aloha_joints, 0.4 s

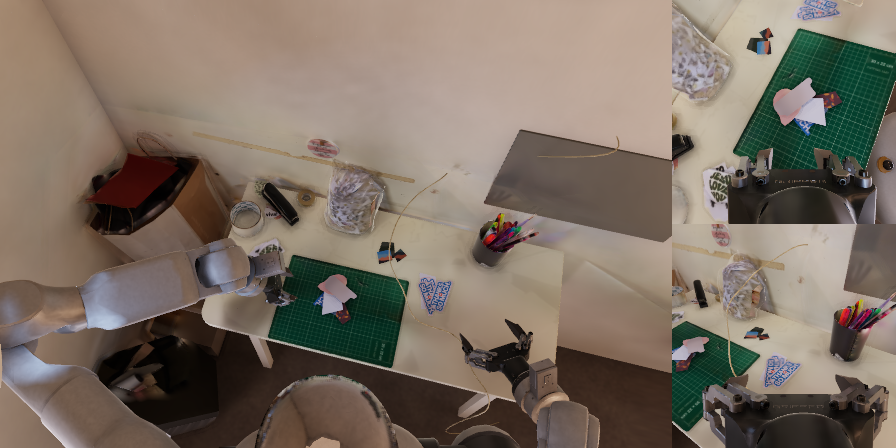R joints -120 74 71 135 21 -32 -38, 301 -335 166, 79 23 -56, 26 -96 -2, 102. L joints -21 -38 83 -112 -56 41 16, 427 66 109, 19 -39 -90, -98 -16 -14, 51. Camera -31 -2 1362, 44 -3 -90, -4 -100 1
[-0.372, -0.662, 1.444, -1.951, -0.978, 0.723, 0.285, 0.50, -2.102, 1.286, 1.245, 2.361, 0.360, -0.559, -0.666, 1.00]

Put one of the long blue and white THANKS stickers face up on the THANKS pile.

[-0.521, -0.957, 1.623, -1.745, -0.909, 0.611, 0.549, 0.50, -2.102, 1.286, 1.245, 2.361, 0.360, -0.559, -0.666, 1.00]
